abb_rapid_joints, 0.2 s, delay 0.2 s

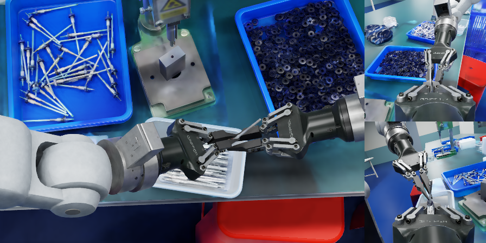R joints -154 -39 67 89 82 28 -53, 365 -95 138, -12 94 -33, 97 3 -24, 13. L joints 148 54 -73 -123 -87 -5 -19, 368 -96 162, 33 -76 -56, -92 -39 0, 6. Camera 125 -11 1015, 30 0 -95, -1 -100 0
T_ROB_R: MoveAbsJ [-153.6,-38.9,67.2,88.9,81.9,27.8,-53.1], vmax, fine, tool0;
T_ROB_R: g_MoveTo 13.3;
T_ROB_L: MoveAbsJ [147.5,53.8,-72.9,-123.4,-86.8,-5.4,-19.4], vmax, fine, tool0;
T_ROB_L: g_MoveTo 5.7;

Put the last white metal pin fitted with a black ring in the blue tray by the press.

T_ROB_R: g_MoveTo 25.8;
T_ROB_L: MoveAbsJ [147.5,53.9,-72.8,-123.4,-87.5,-4.8,-19.6], vmax, fine, tool0;
T_ROB_L: g_MoveTo 0.0;
